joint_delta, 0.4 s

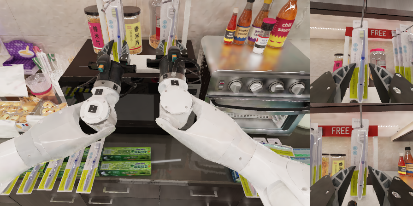R joints -12 -61 19 -92 67 5 -54, 670 -55 428, 97 5 25, 6 -100 -1, 33. L joints 11 -50 -12 -94 -63 -11 51, 665 115 423, 91 -5 40, -6 -100 0, 34. Camera 82 -42 696, 74 5 -68, 6 -100 0

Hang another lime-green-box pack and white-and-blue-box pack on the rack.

R499506500490501501494513 L501503500493500502503501
